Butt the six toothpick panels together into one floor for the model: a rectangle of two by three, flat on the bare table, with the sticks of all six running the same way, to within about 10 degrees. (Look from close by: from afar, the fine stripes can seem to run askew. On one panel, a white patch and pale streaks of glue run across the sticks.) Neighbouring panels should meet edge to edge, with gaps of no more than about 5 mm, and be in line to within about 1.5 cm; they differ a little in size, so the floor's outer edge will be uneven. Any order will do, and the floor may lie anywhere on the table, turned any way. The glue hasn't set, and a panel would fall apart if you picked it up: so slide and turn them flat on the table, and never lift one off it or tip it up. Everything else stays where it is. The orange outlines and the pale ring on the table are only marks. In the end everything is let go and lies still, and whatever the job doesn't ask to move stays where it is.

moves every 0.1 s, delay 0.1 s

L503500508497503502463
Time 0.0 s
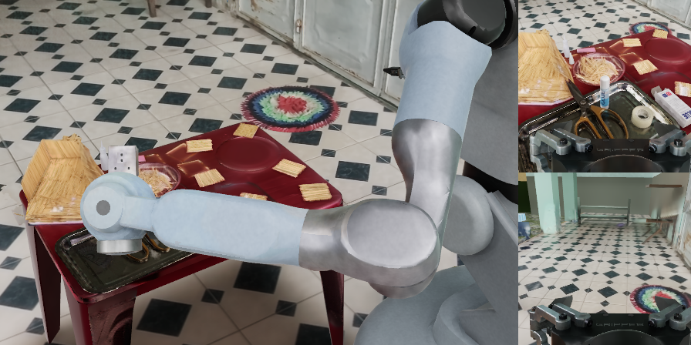C534 R590673633440528575578498563104e684664500 L451674474495561579600501506104e541625388

L506500516494507503463
L510500527491512505472
L511501532489514506490e471472498
L513502535489514506500e467468500
L516504534488515505500
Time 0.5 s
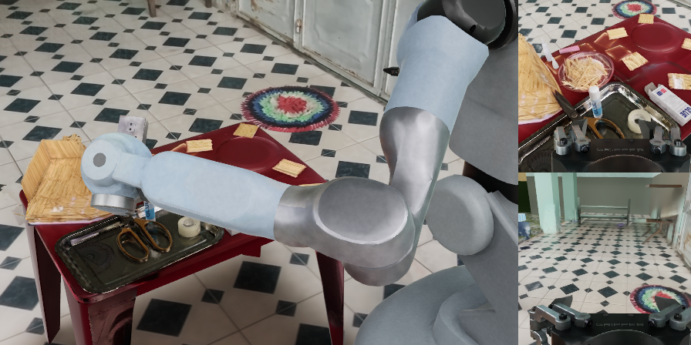C534 R590673633440528575578498563104e684664500 L454674485501570571599509490067e533619389

L516505533488515505500
L513503534488515506500
L513504534489514506500
L513504534489514506500
L513506533489515506500
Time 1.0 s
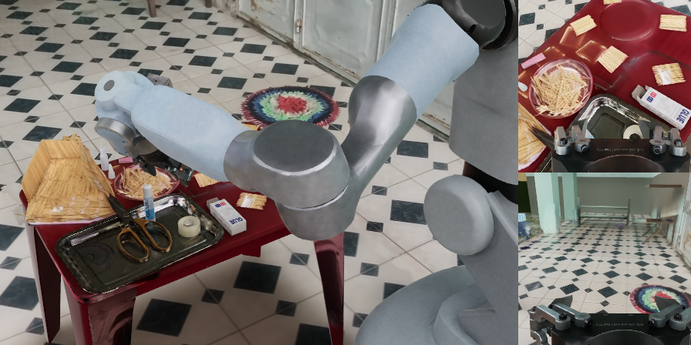C534 R590673633440528575578498563104e684664500 L460676502509584554592513463067e514604395

L512506534488515507500
L513509533488514506500
L513510532488515506500
L511513529488515506500
L510515528487514507500
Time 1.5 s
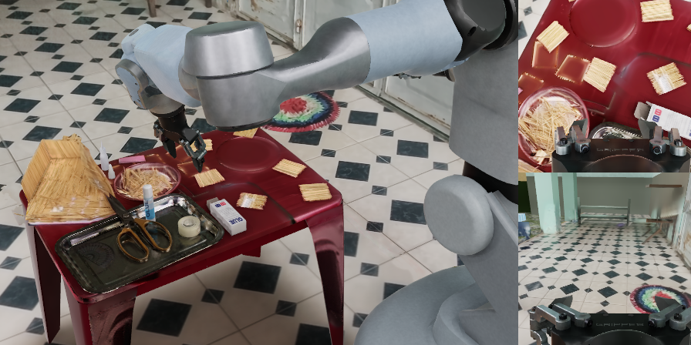C534 R590673633440528575578498563104e684664500 L466678520511593534578514439067e494580415

L507512514491508504500
L507512514492508503500
L507515522490511505500
L507509522493509504500
L506511518494507503500e496496538
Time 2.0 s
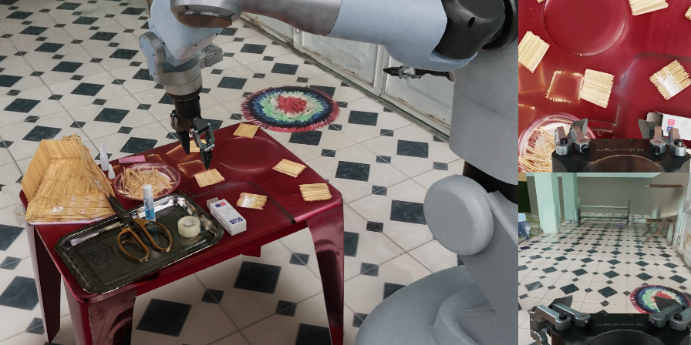C534 R590673633440528575578498563104e684664500 L470684531507598517564508424067e486562444

L504513516493507504500
L507511520494509504500
L504508513496506502500
L502508509496504502500
L502507509497503502500
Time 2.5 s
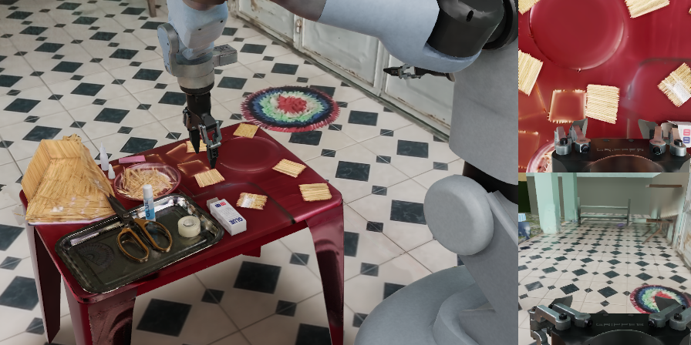C534 R590673633440528575578498563104e684664500 L473689539503600507554504416067e485560461

L503506509497503501500
L501505507498503501500
L501504507498503501500
L502504506498502501500
L502504506498502501500
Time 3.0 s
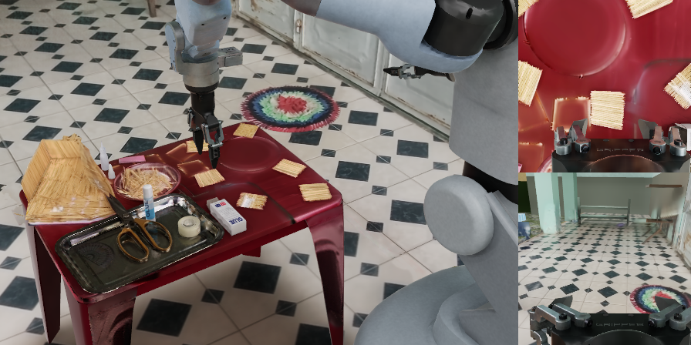C534 R590673633440528575578498563104e684664500 L474692542501600502550501413067e486561470

L502504506498502501500
L501502504
hold
hold
hold
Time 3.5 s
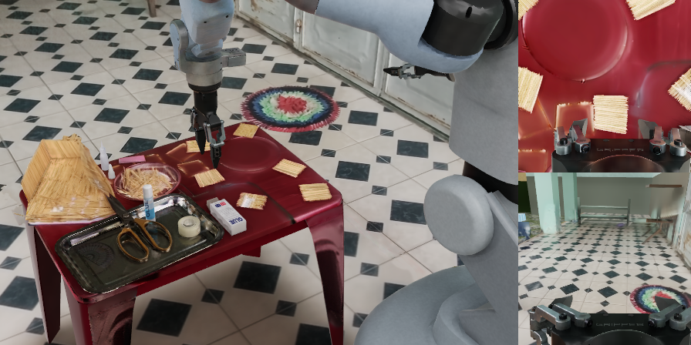C534 R590673633440528575578498563104e684664500 L474693544500600500548500412067e486561474

L499510500
L499517500
L500519500
L500511501
L500509501
L500509501
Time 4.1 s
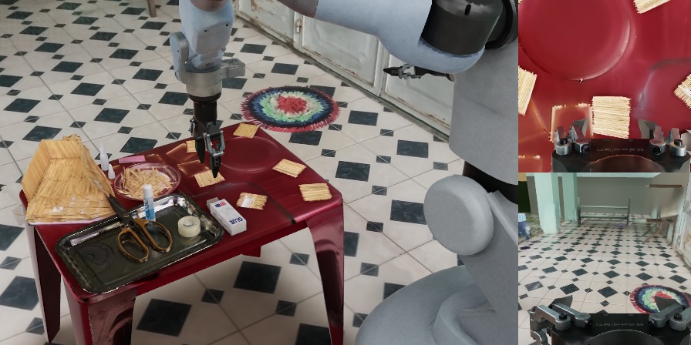C534 R590673633440528575578498563104e684664500 L474699544500600500548500412067e486564476

L501509501
L500508501
L500507501
L500506501
L501504501
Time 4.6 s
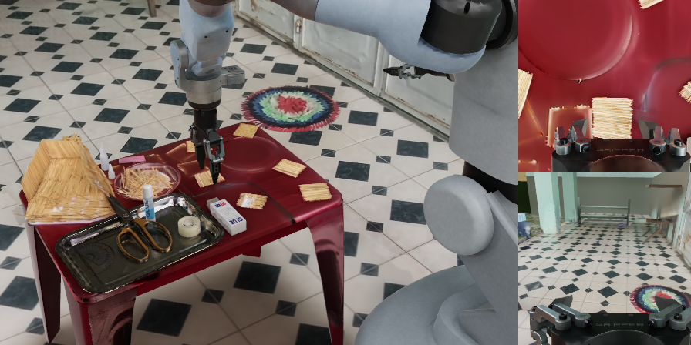C534 R590673633440528575578498563104e684664500 L474703544500600500548500412067e486566477

L501503501
L501503501
L501503501
L500502502
hold
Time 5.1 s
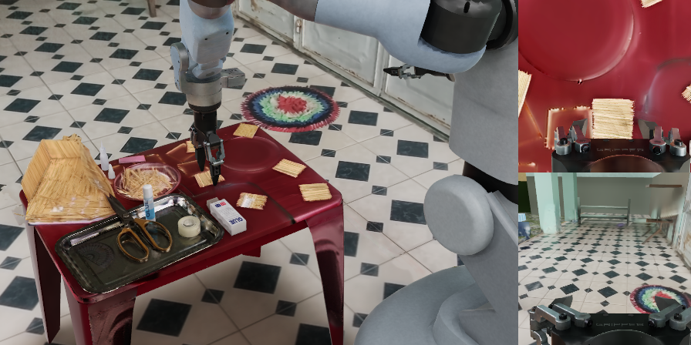C534 R590673633440528575578498563104e684664500 L474704544500600500548500412067e486567478

hold
L501501499
L501501499
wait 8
L501502499
L501503499
L501502499
L501502499
L501502499
L501502499
L501502499
L501502499
L501502499
L501502499
L501502499
L501502499
L501502499
L501502499
L501502499
L501500499
L501498499
L501498499500500500484
L501498499500500500484
L502499503500497500488
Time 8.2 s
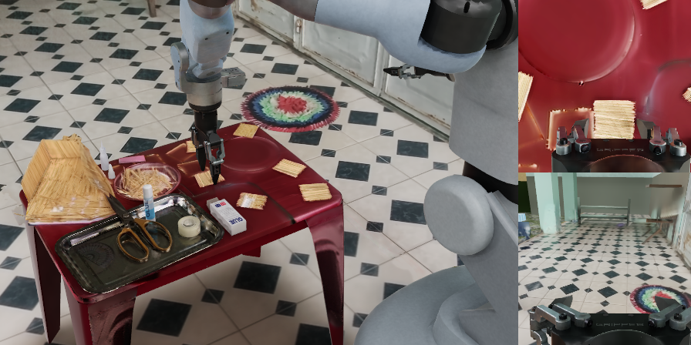C534 R590673633440528575578498563104e684664500 L474704545500600500548500412059e486567478

L505499506500493500500
L509500513500488500500
L513500518500485500500
L515500520500484500500
L500500500500500500500
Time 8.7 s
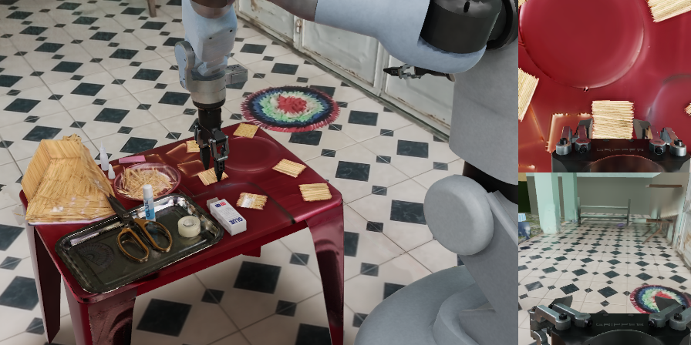C534 R590673633440528575578498563104e684664500 L476704547500600500560500420053e486568479

L500500500500500500500
L491501489
L493500493
L495500495
L498500497
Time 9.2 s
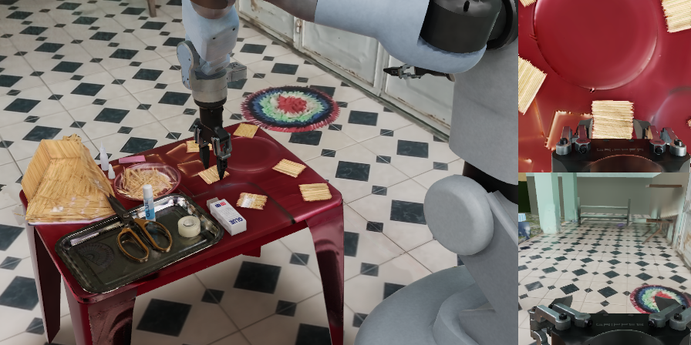C534 R590673633440528575578498563104e684664500 L476704548500600500565500424053e486568480

L498500497
L497500497
L498500497
L499500498
hold
hold
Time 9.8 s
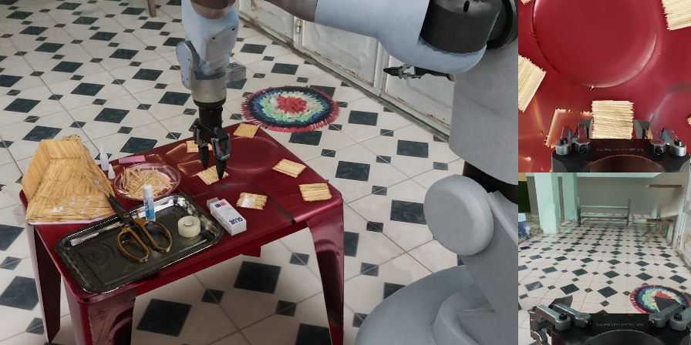C534 R590673633440528575578498563104e684664500 L476704547500600500565500424053e486568480

hold
L501499502500498500500
L503499505501497500500
L508499511501494499500
L511499515501493499500
L513499518501493499500
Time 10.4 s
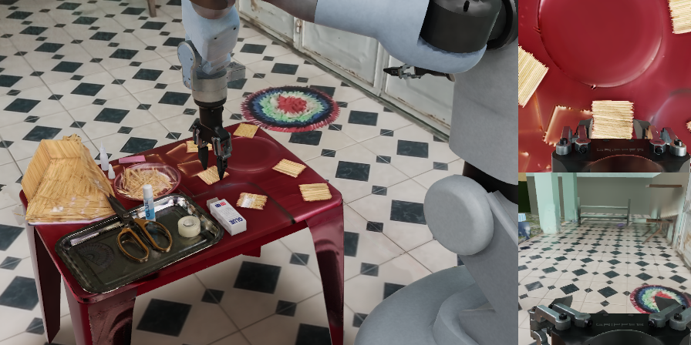C534 R590673633440528575578498563104e684664500 L477704548499600499570500429053e486569480

L512499518501493500500e505496516
L512499518501492500500e507494518
L510499515501493500500
L506499510501496500500
L506499511501497500500e506494512
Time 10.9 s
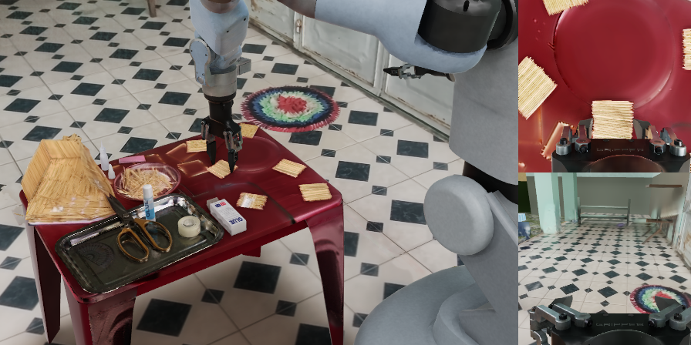C534 R590673633440528575578498563104e684664500 L481704554500600499579500439053e488568487

L508499512501496500500e508492516
L507499511501497500500
L504499508501497500500
L505499509501497500500e507492514
L506499511501497499500e510490518
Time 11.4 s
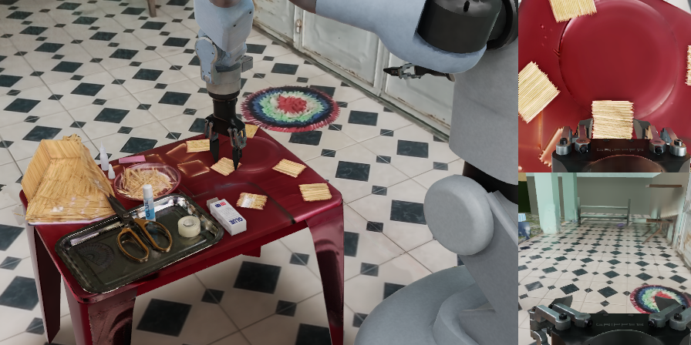C534 R590673633440528575578498563104e684664500 L483704557499600500583500445053e490566491

L506499510500498500500
L503499507
L503499505
L503499505e504494506
L503499505e504494506
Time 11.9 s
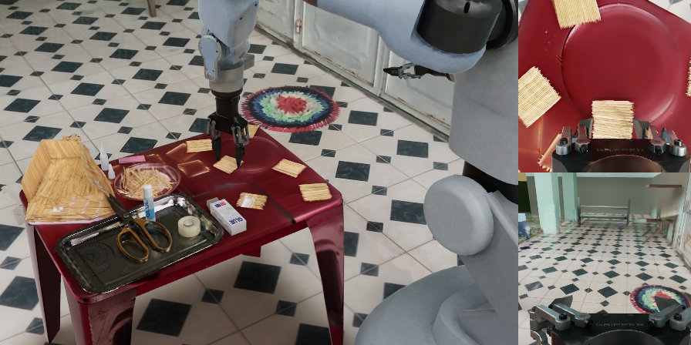C534 R590673633440528575578498563104e684664500 L484704559499600499585500447053e493564495

L502499504
L502499504
L502499504
L501499503
L501499502
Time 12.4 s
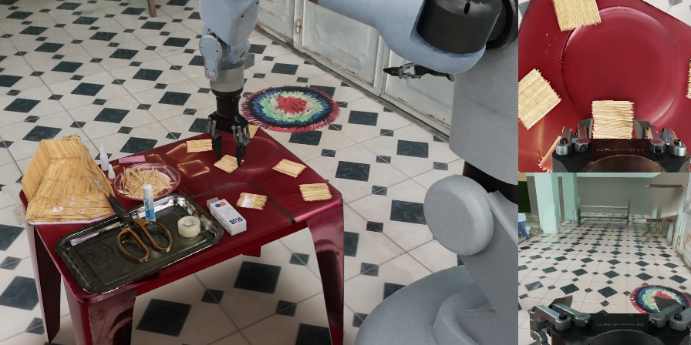C534 R590673633440528575578498563104e684664500 L485703559500600500585500447053e493563497

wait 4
L500500501
hold
hold
Le504495505
L501500500501500500505e507492509
L499499500500500500505
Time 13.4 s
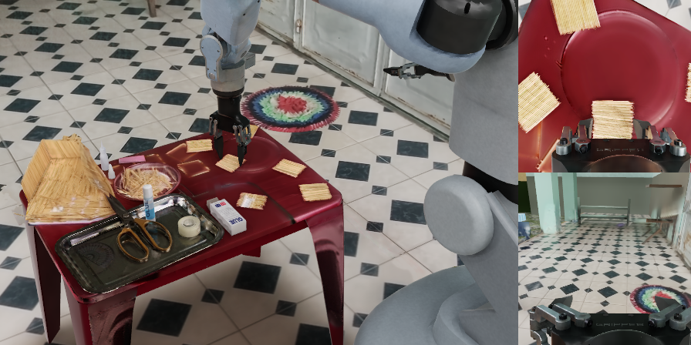C534 R590673633440528575578498563104e684664500 L485703560500600500585500447054e494562498

L500493499
L499486500
L495485506501506500509e513481511
L491488510501512500508e516483518
L484491512500515501506
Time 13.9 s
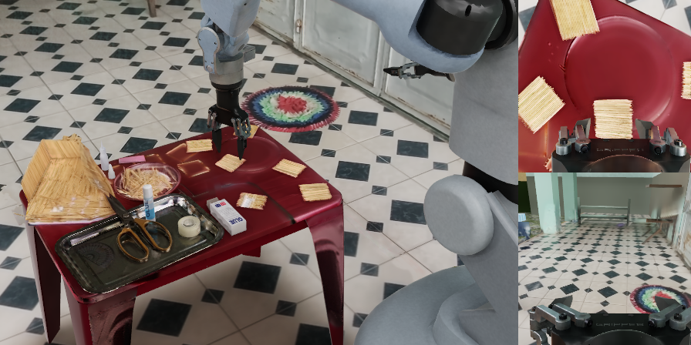C534 R590673633440528575578498563104e684664500 L485699561501600500581500442062e497558500

L481492514500516501500
L482495515500517500500
L484498514500517500500
L483500514501517500500
L484500515501517500500
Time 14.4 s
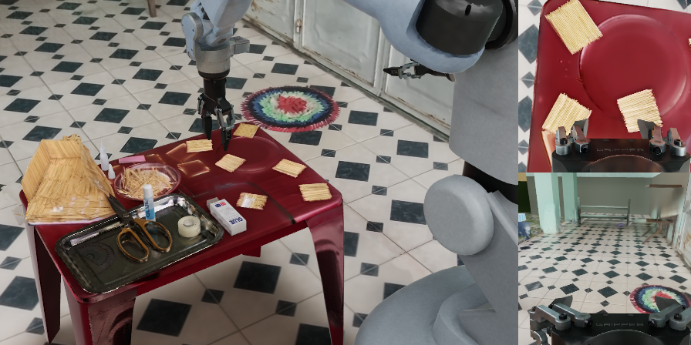C534 R590673633440528575578498563104e684664500 L477696568500600500560500420065e501558507

L484501515500517500500
L485501515500516500500
L490500510501510500500
L492501508501508500500
L493502509500510500500
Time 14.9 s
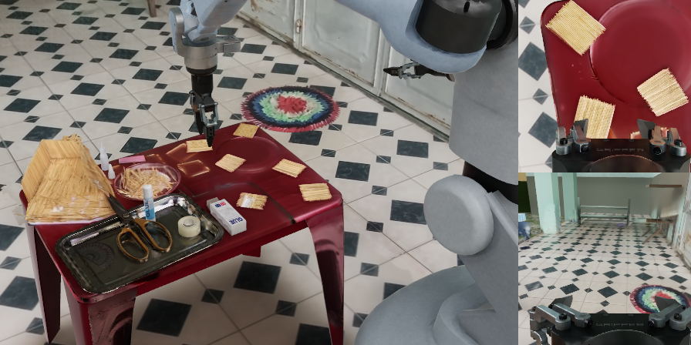C534 R590673633440528575578498563104e684664500 L470697574500600500538500407065e503564511

L493502509500510500500
L496501508500507500500e500510502
L497501506500506499500e499509501
L500501508501506498500
L497501507501506499500
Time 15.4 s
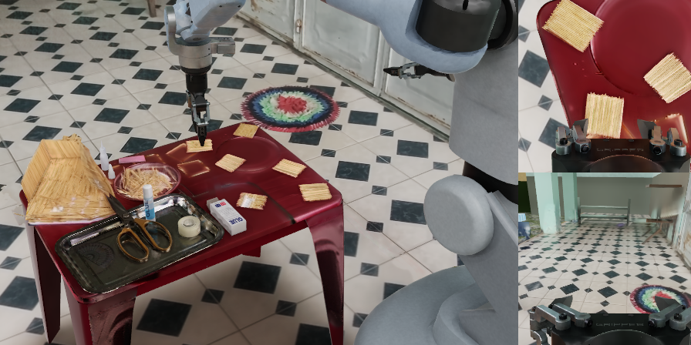C534 R590673633440528575578498563104e684664500 L467698577500600500525500403065e503569513

L498501508501506499500
L499502507500506499500
L501501505500504500500
L503500504
L504499503
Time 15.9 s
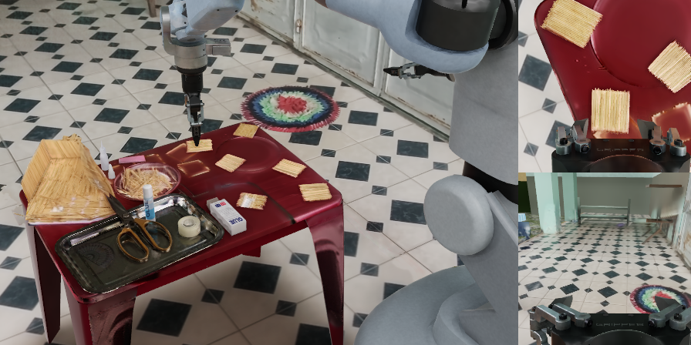C534 R590673633440528575578498563104e684664500 L464699579499600500517500402065e503572514

L504498503
L504498503
L503498503
L501499501
hold
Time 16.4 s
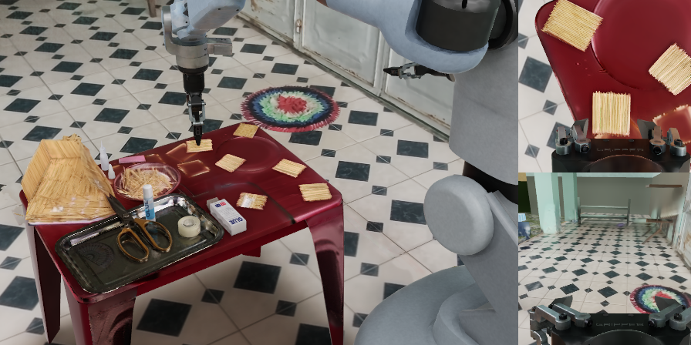C534 R590673633440528575578498563104e684664500 L465699579500600500517500401065e504571515

hold
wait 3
L501506501
L501512501
L501514500
L501512499
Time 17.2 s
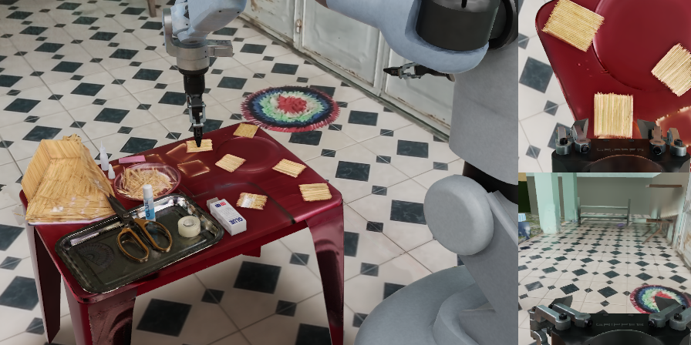C534 R590673633440528575578498563104e684664500 L465701580500600500516500401065e504573516

L500507500
L501505500
L501503500500500499485
L501501500500500499485e496504496
L506501501500503500489
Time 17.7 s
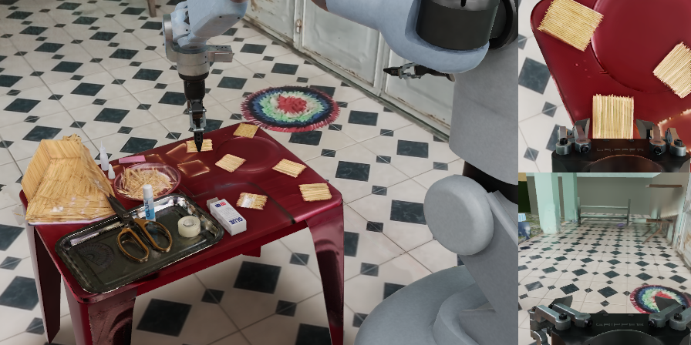C534 R590673633440528575578498563104e684664500 L465703580500600500516500401062e504575516

L511501502500504500500
L521501501500508499500
L527501501500511499500
L530501498500512499500
L530501497499512500500
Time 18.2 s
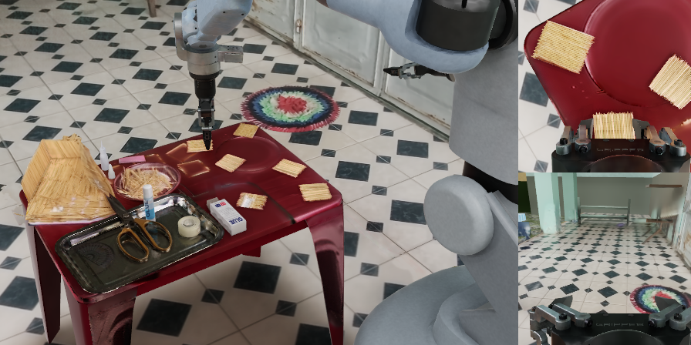C534 R590673633440528575578498563104e684664500 L473703581500600501504501400051e504571516

L529501494499512500500
L529501495500513500500e498490495
L527500492499513500500e495491492
L530500493500512499500
L528499492500513499500
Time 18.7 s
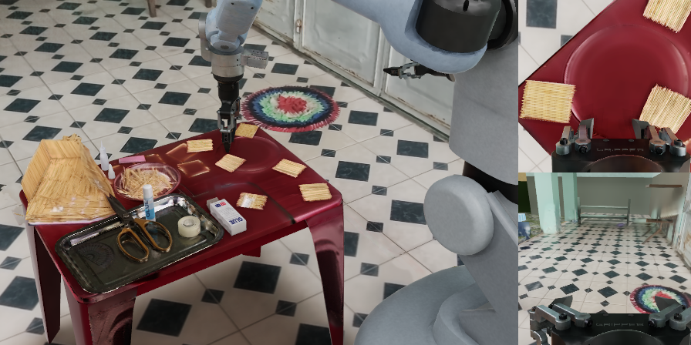C534 R590673633440528575578498563104e684664500 L487703578500600500481500402051e505565515

L526500488500514499500
L524500485500514500500
L524500482499513500500
L521500482499512500500e494493490
L516500485500510500500e492496489
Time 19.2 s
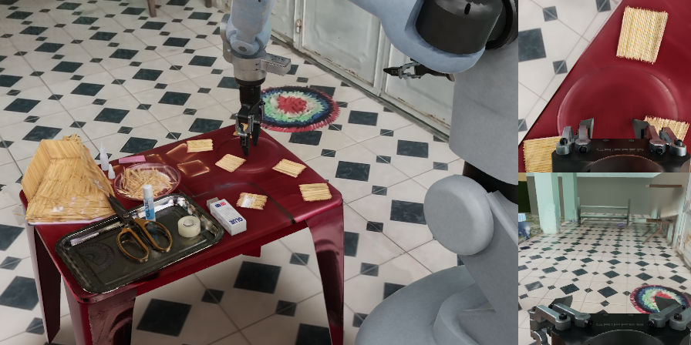C534 R590673633440528575578498563104e684664500 L499703572500600500458500409051e506559513

L515500488500507499500
L509499494500504499500
L506499495500503500500
L504500495500504500500
L505500494500504500500
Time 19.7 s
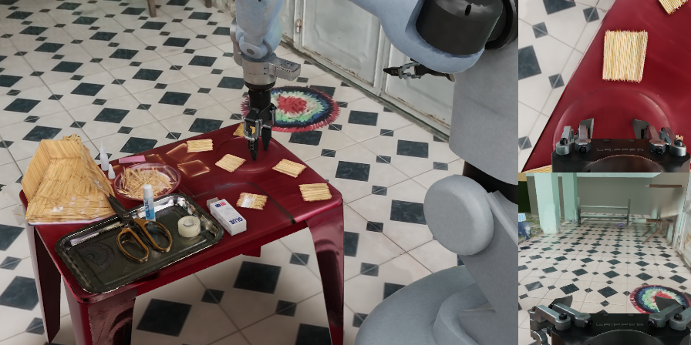C534 R590673633440528575578498563104e684664500 L504703568500600500449500414051e504557510

L504500493500503500500
L504500494500503500500e495499494
L503500494e495500493
L504500495
L503501496
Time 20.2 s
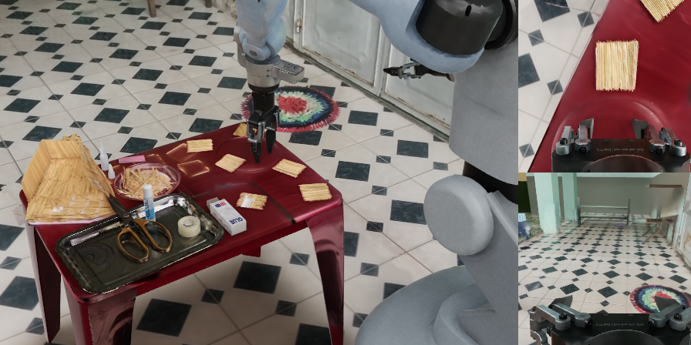C534 R590673633440528575578498563104e684664500 L506703564501600500445500417051e503556509

hold
hold
hold
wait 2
L491491504500495500515
L482482507500491500515
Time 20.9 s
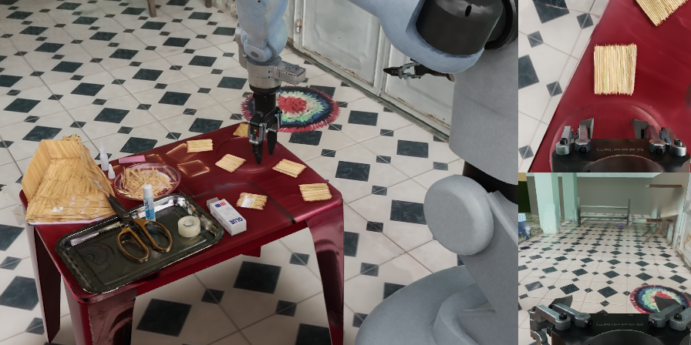C534 R590673633440528575578498563104e684664500 L506703564501600499446500416053e502556508

L471480513501486501511
L468484515501484500500
L475491511501488500500
L474496511500488501500
L471500511499484500500
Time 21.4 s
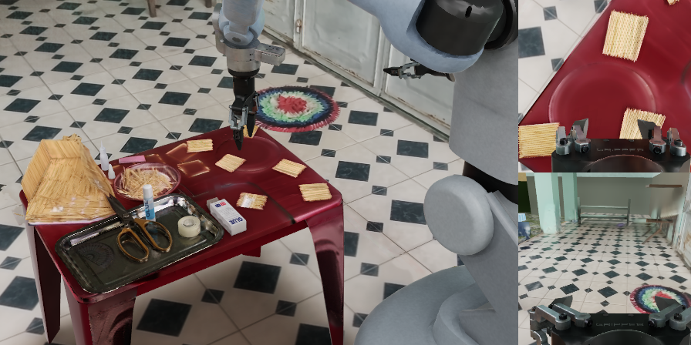C534 R590673633440528575578498563104e684664500 L494696569501600500466501406065e501555505

L476500510500488500500
L475501511501488501500
L471502511500485500500
L476502509500489500500
L478503509500490500500
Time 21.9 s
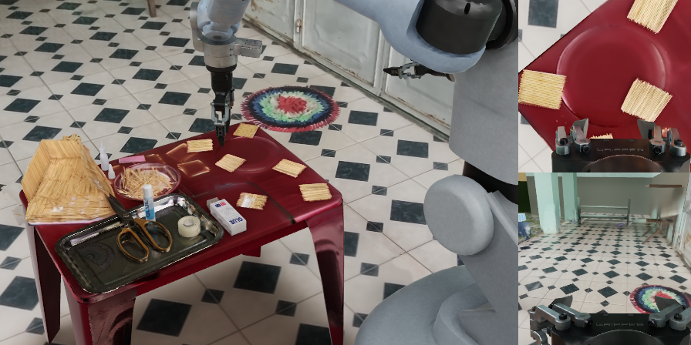C534 R590673633440528575578498563104e684664500 L482695573501600500488500401065e500561507

L481504509500489500500
L478504509500489501500
L485503506500492500500e498515501
L488504505500494500500e498514501
L490504504500495500500
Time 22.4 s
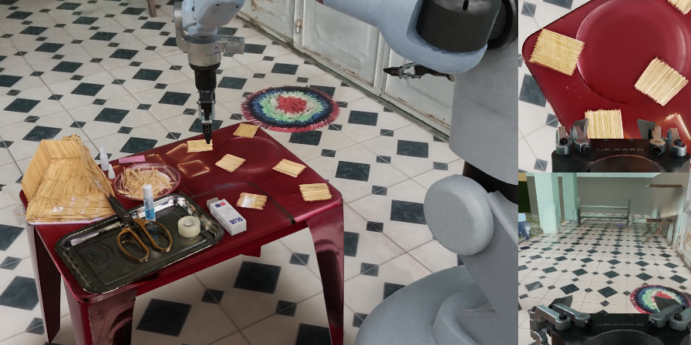C534 R590673633440528575578498563104e684664500 L472696578500600501505501400065e500568509

L491504503500495500500
L493503504500496500500
L494503503500496500500
L494503503500496500500
L494503502500497500500
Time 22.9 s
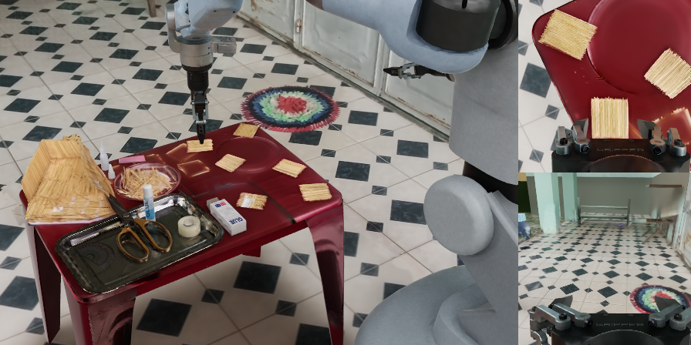C534 R590673633440528575578498563104e684664500 L467697579500600501513501401065e499572510

L495503502500497500500
L499503501
L501502500
L502502500
L502501500
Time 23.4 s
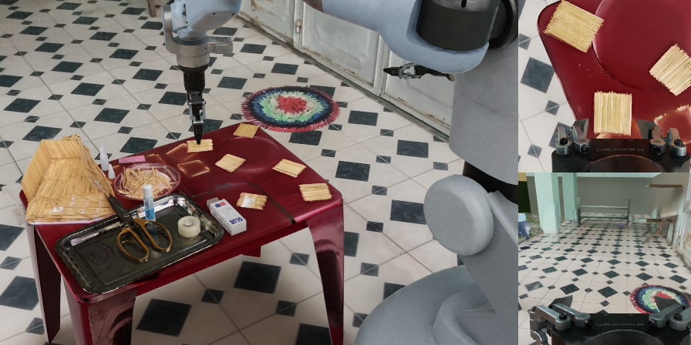C534 R590673633440528575578498563104e684664500 L466698580500600501516501401065e500574510

L502501500
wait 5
L500507500499501499500
L500513500
L500514500
L500510500
L500506501
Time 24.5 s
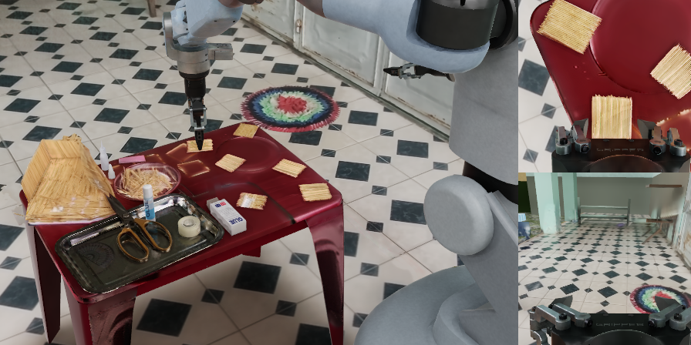C534 R590673633440528575578498563104e684664500 L466702580501600500516499401065e500577512

L499503501
L499501501501500500485
L499500501501500500485
L505499501500503500489
L510499500500505500500
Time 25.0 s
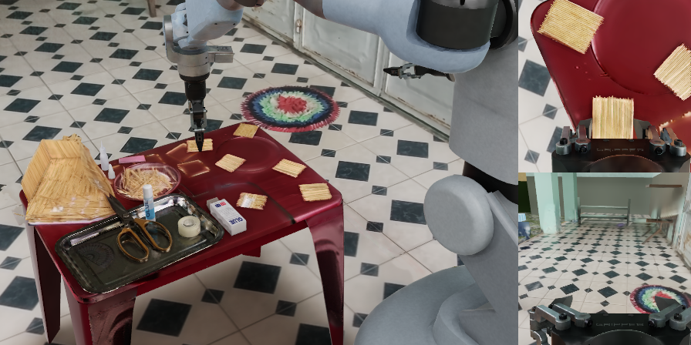C534 R590673633440528575578498563104e684664500 L466704580501600500515500401054e501578512

L519499501500508500500
L524499500500511500500
L528499500500513500500
L528499498499513500500
L528499496499513500500
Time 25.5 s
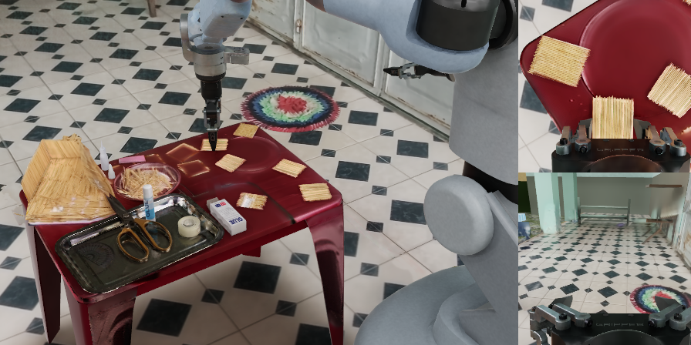C534 R590673633440528575578498563104e684664500 L475704581501600501501501400053e501574512

L526499494500513500500
L526499491500513500500e498488494
L526499490500513500500
L527499490500513499500
L527499488500513499500
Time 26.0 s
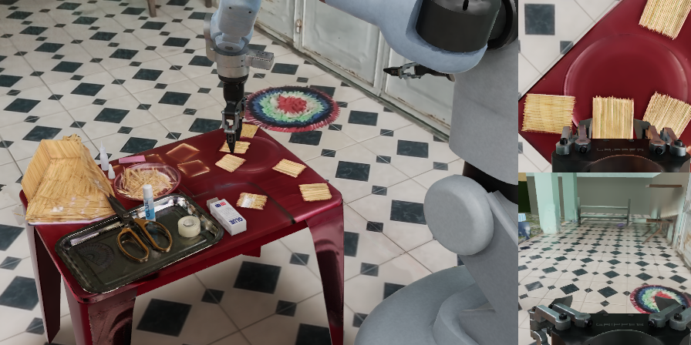C534 R590673633440528575578498563104e684664500 L490704578500600500476500403053e501567511

L523499485500513500500
L522499483500514500500
L519499482499512500500
L515499483499510500500
L511499487500508500500
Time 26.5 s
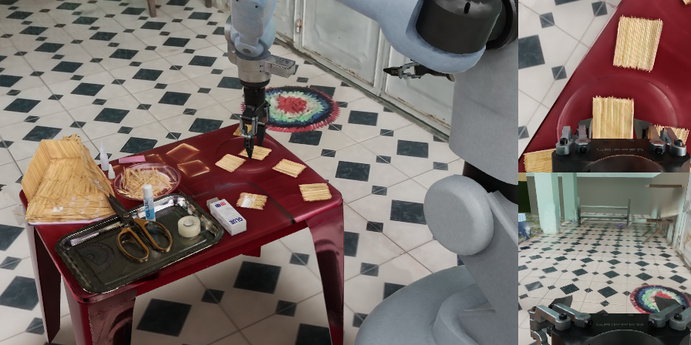C534 R590673633440528575578498563104e684664500 L501704571500600500455500411053e502561509

L506499492500504500500
L504499493500503500500
L502499493500504500500
L503499492500504500500
L503499493500504500500
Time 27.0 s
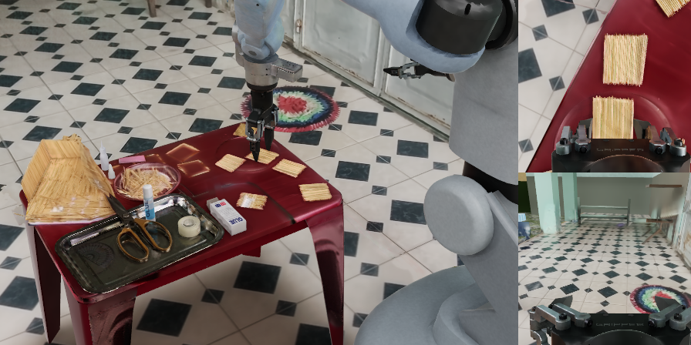C534 R590673633440528575578498563104e684664500 L505704567501600500448500415053e501559508

L503499493500503500500e496499494
L502499493e496500493
L503499494
L502499497
hold
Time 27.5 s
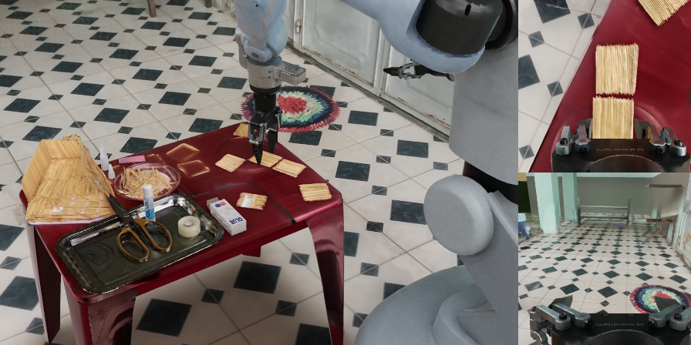C534 R590673633440528575578498563104e684664500 L507704564501600500445500416053e500558506

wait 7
L500500499
L501500498
hold
hold
L499500500500501500505
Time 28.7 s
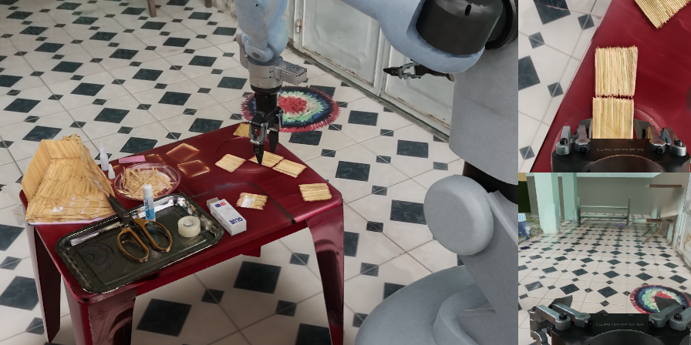C534 R590673633440528575578498563104e684664500 L507703564501600500445501417053e500558505

L499500500500501500505
L500493500
L500486500
L496484513500498500521
L492485526500495500521
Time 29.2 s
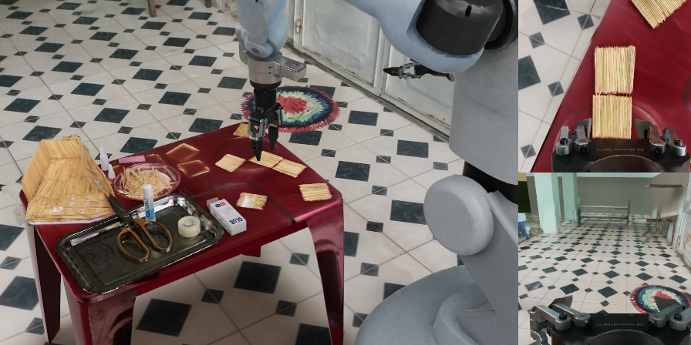C534 R590673633440528575578498563104e684664500 L507700564501600500445500417060e500556505

L492489526501496501515
L492495527501497500500
L491499530500495499500
L489499535500495500500
L489500535500495501500
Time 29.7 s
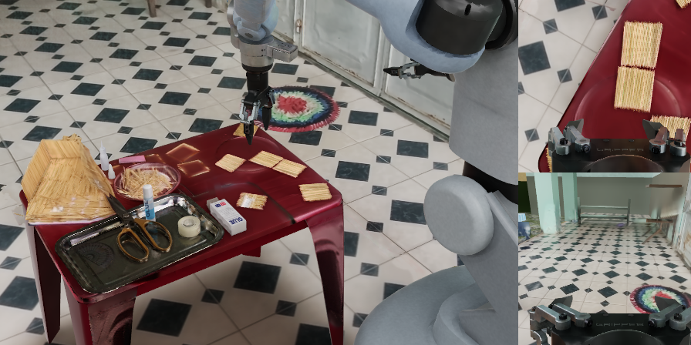C534 R590673633440528575578498563104e684664500 L502696577501600500452500412077e503559510

L490502534500495500500e505525515
L491503530501495500500e503526511
L494503522501496499500
L497503517
L497504515500498500500
